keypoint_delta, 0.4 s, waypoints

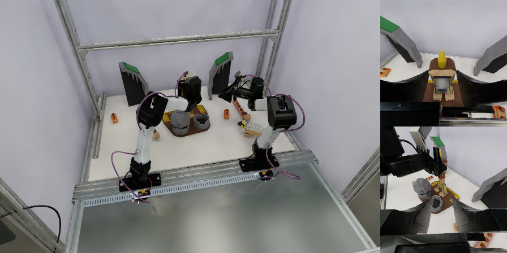R 171 763 1074, -92 -4 39, 39 -1 92, 49. L -37 766 1146, -35 1 94, 94 1 35, 72. Camera 999, 0 69 73, 100 0 0

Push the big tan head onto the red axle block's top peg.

R499500499499500497503500505 L499530497459516484537508512
